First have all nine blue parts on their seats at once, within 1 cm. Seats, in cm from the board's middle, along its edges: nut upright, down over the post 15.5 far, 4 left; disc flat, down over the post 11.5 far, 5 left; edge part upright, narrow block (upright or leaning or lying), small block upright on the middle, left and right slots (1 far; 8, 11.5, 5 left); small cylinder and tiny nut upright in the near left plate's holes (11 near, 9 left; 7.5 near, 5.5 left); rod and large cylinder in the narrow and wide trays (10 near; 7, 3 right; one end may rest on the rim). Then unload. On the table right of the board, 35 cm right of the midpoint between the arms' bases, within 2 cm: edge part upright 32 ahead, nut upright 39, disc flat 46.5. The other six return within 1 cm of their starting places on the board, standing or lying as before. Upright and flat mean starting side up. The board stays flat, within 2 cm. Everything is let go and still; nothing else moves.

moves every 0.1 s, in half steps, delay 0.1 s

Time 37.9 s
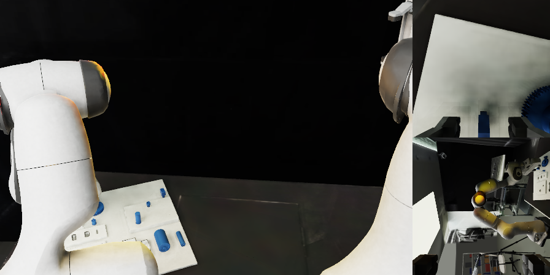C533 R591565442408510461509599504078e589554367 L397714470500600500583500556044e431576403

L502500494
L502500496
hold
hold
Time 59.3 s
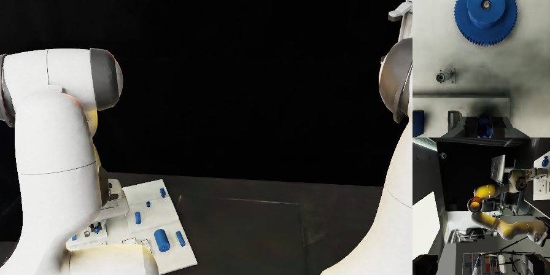C533 R591565442408510461509599504078e589554367 L420713455500600501593500536012e439568396

L502504498500500500528
L500502498500500500520
L498494502
L496488504
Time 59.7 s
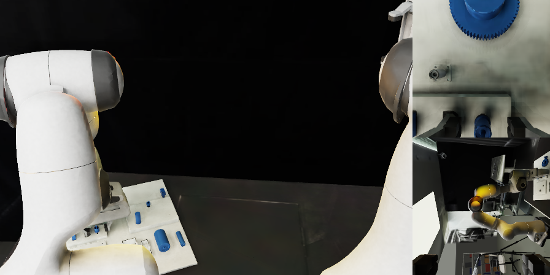C533 R591565442408510461509599504078e589554367 L421715454500600500593500536040e439569398

L494488502
L496488500
L496490496
L498488496
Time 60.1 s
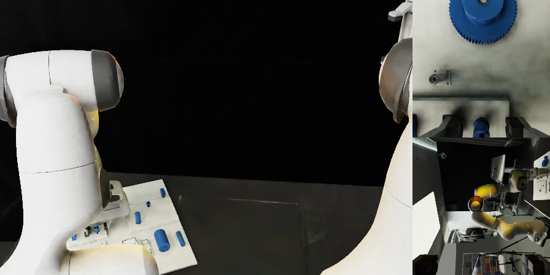C533 R591565442408510461509599504078e589554367 L421715455500600501593500536039e439569397

L498484494
L498470494
L498458494
L497438492
L499424488
L512424497498488498500
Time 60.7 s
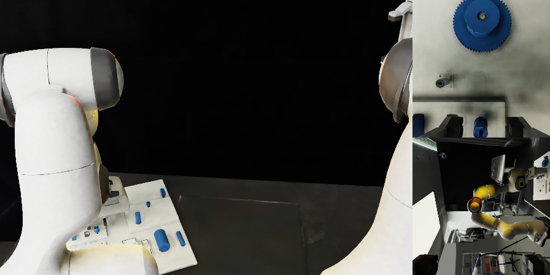C533 R591565442408510461509599504078e589554367 L420710457500600502593500536039e440567395

L526430504496478500500
L548444520496454500500
L565456537496434500500
L576470554496416500500
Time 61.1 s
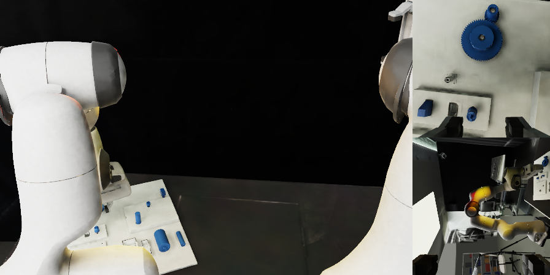C533 R591565442408510461509599504078e589554367 L424701460500600502586499550039e443563389

L579478564496406498500
L578486570496400498500
L574496574496396498500
L572508579496396500500
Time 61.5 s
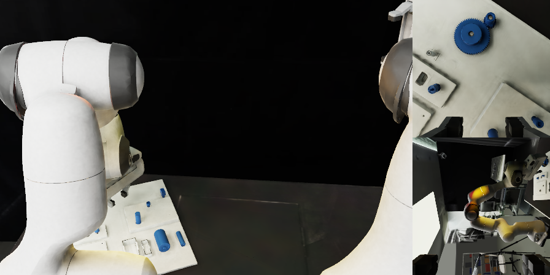C533 R591565442408510461509599504078e589554367 L437696469501600502552498585039e450562390

L571516583496396500500
L575526586494396500500
L577530592494396500500
L577540592494408500500
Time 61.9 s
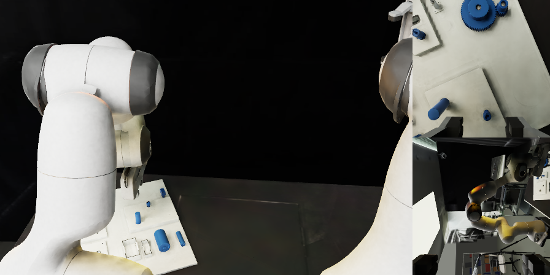C533 R591565442408510461509599504078e589554367 L450696481501600502498498600039e458566395

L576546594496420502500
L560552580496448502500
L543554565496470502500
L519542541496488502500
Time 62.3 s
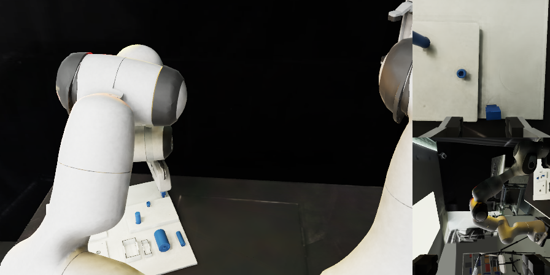C533 R591565442408510461509599504078e589554367 L463701493501600502460499592039e466574402

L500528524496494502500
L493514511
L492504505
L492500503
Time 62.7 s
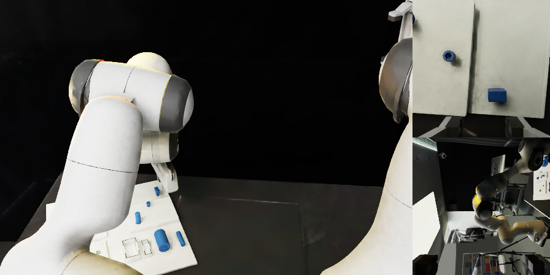C533 R591565442408510461509599504078e589554367 L465705497501600502457499590039e468579406

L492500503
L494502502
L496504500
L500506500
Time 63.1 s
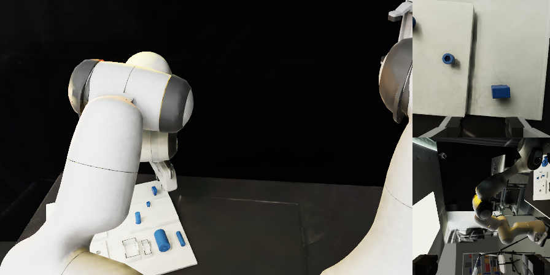C533 R591565442408510461509599504078e589554367 L464704497501600501457500590039e468579407

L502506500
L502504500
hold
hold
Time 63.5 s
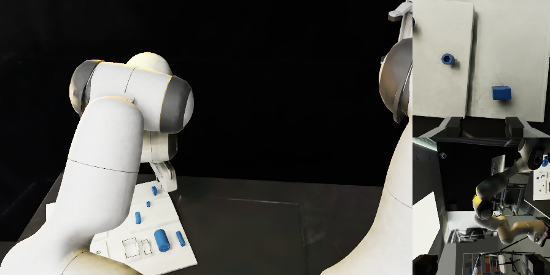C533 R591565442408510461509599504078e589554367 L464705497501600500457500590039e468579407

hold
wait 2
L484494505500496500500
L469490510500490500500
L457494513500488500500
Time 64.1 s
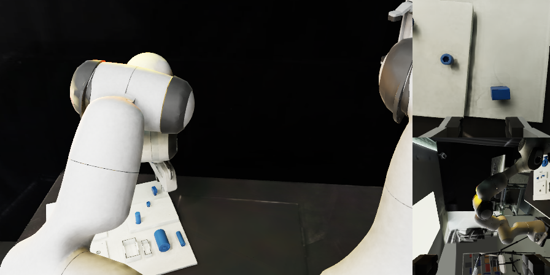C533 R591565442408510461509599504078e589554367 L463705497500600500456500590039e468579407

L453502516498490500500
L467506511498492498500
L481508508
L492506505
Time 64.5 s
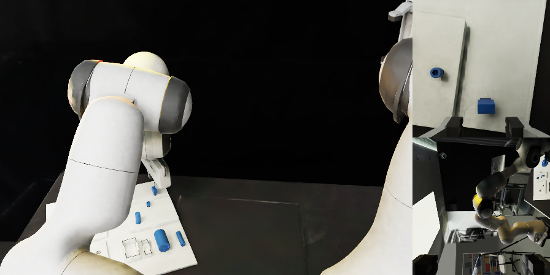C533 R591565442408510461509599504078e589554367 L457704499499600500451499587039e467580408

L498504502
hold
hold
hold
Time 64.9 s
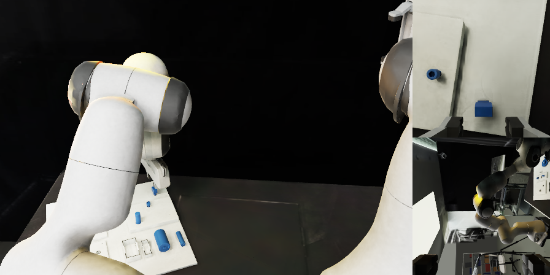C533 R591565442408510461509599504078e589554367 L457705499500600500451500587039e467580408

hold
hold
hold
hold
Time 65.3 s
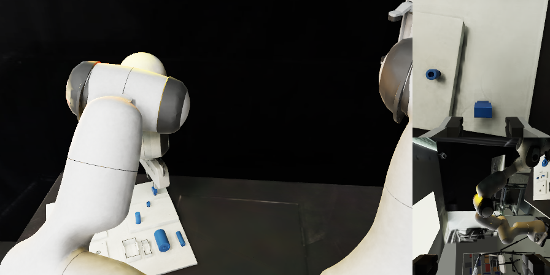C533 R591565442408510461509599504078e589554367 L457705499501600500450501587039e466580408

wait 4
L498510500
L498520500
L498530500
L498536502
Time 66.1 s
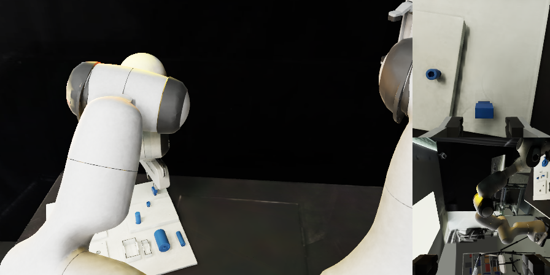C533 R591565442408510461509599504078e589554367 L457706499501600499450501587039e466581409

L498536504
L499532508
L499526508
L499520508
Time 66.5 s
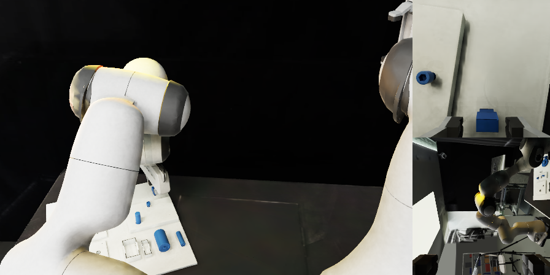C533 R591565442408510461509599504078e589554367 L457711498500600498450502587039e466583411

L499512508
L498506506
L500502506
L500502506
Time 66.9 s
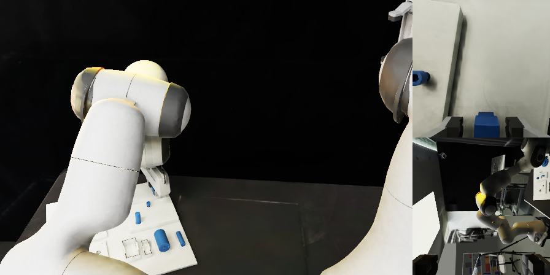C533 R591565442408510461509599504078e589554367 L457712499500600498450502587039e466585412

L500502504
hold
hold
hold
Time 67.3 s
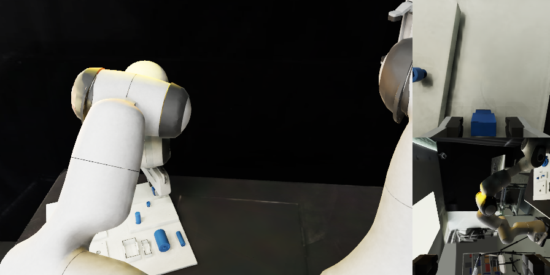C533 R591565442408510461509599504078e589554367 L457712500500600500450500586039e466585412

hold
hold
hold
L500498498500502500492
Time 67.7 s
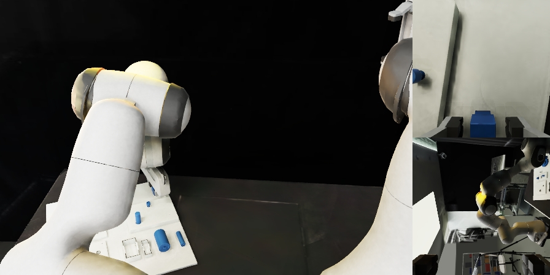C533 R591565442408510461509599504078e589554367 L457713500501600500450500587039e466585412

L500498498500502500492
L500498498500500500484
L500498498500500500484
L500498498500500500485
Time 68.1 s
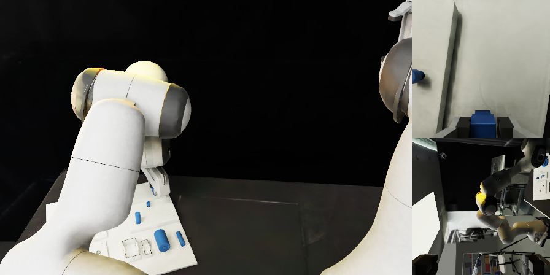C533 R591565442408510461509599504078e589554367 L457713500501600500451500587022e466585412

L500498498500500500487
L500500498500500500492
L500500498500500500492
L500478498500500500492
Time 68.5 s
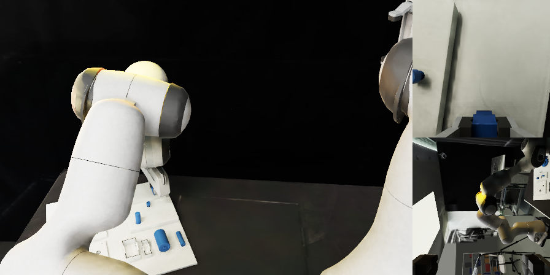C533 R591565442408510461509599504078e589554367 L457713500501600500451500587020e466585412

L500458498
L493438490
L484422479
L458406447498504502490
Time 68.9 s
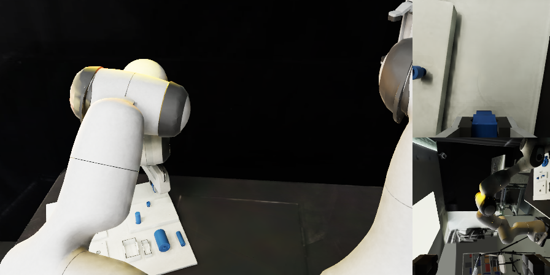C533 R591565442408510461509599504078e589554367 L457709501501600502451499587020e466583410

L435396417496508502490
L408404381494512502490
L392414356494514502490
L383440339494514502490
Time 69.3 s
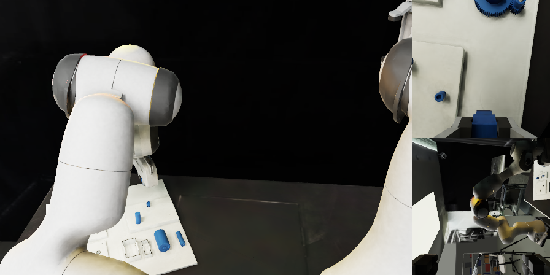C533 R591565442408510461509599504078e589554367 L448698493501600502454498589020e462573403

L381460335496516502490
L383488337498516502490
L387508342498516502490
L403530363498512502490
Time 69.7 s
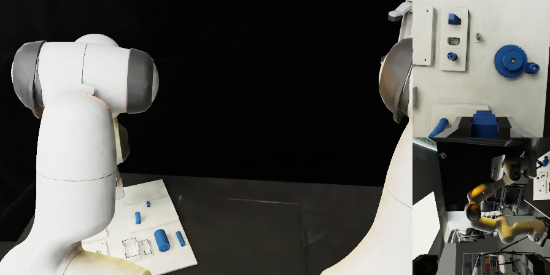C533 R591565442408510461509599504078e589554367 L429694472501600501460500592020e454563391

L417544382498510502490
L443548416
L466548445
L486546473
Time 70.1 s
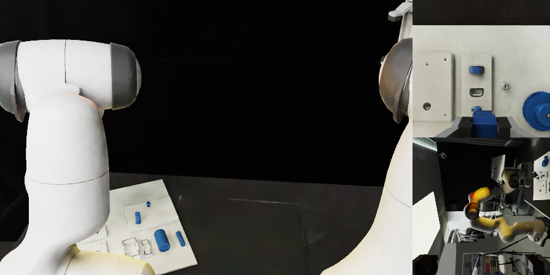C533 R591565442408510461509599504078e589554367 L415700454500600500464500593020e448562389

L497548490
L502546500
L502542504
L498530506
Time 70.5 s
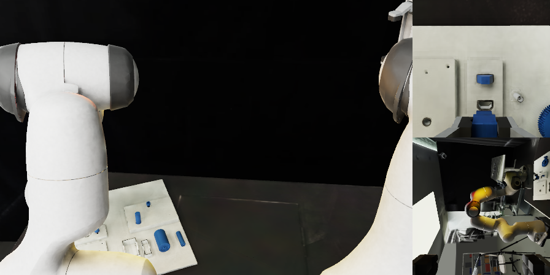C533 R591565442408510461509599504078e589554367 L414705451501600501465500593020e447563391

L497520508
L495510510
L495506510
L495506510
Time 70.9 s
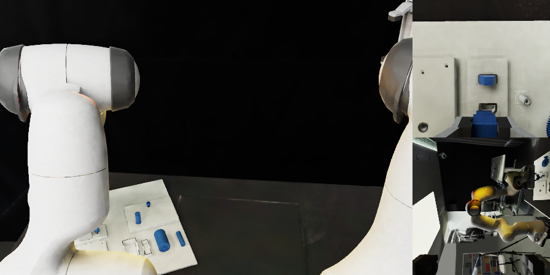C533 R591565442408510461509599504078e589554367 L414708451500600500465500594020e447565393

L495506508
L497506508
L498506506
L500506502
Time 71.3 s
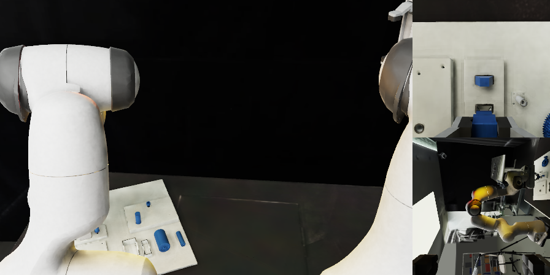C533 R591565442408510461509599504078e589554367 L414708452500600500465500594020e446565394

hold
hold
hold
hold
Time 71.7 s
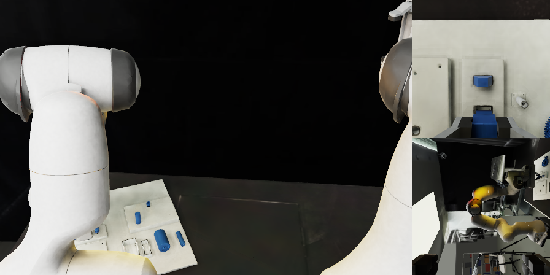C533 R591565442408510461509599504078e589554367 L414709452500600500465500594020e446566395

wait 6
L502500500e498500498
L500506500e498504504
L500510500e498506506
L500508500e499506508
L500508500
L498508500
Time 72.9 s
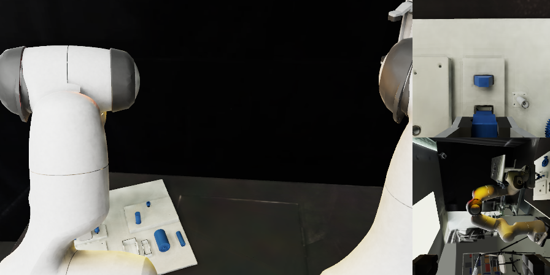C533 R591565442408510461509599504078e589554367 L414709452501600500465500593020e446566395

L498508500
L498508500
L498508500
L498506500
L498504502
L498502502
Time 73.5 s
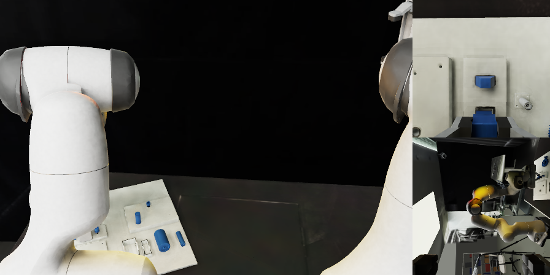C533 R591565442408510461509599504078e589554367 L414710451501600500465501593020e446566396

hold
hold
hold
hold
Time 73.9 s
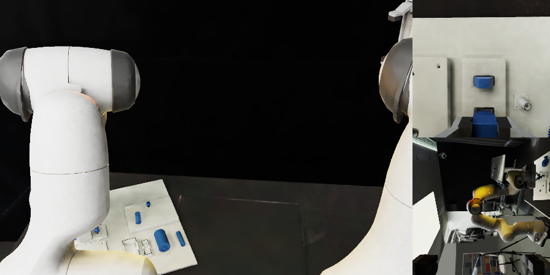C533 R591565442408510461509599504078e589554367 L414710452501600500465501594020e446567396

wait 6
L502502498
hold
L500504498
L500504498
L500504498
L500506500
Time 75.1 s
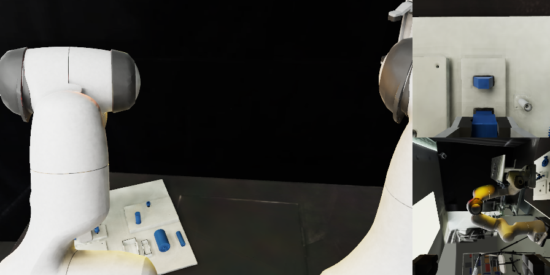C533 R591565442408510461509599504078e589554367 L414711452500600500465500593020e446567396

L500506500
L500506500
L500508500
L500508500
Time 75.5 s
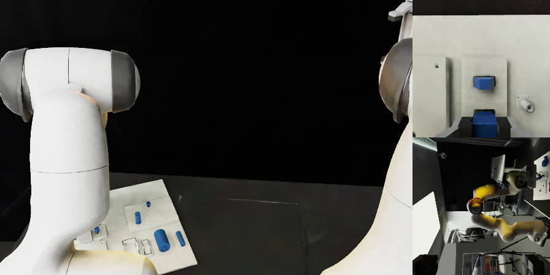C533 R591565442408510461509599504078e589554367 L414711452500600500465500593020e446568397

L500512500
L500514500
L500512500
L500508500
